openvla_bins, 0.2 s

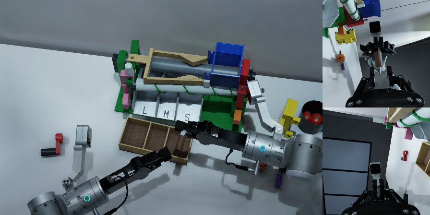R 41 39 978, -96 -24 16, 7 35 93, 4. L 3 97 958, 88 -47 11, -6 -35 -94, 23. Camera 1043, 0 -49 -87

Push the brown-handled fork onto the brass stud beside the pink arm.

128 128 128 128 128 128 0 129 128 127 128 127 128 82
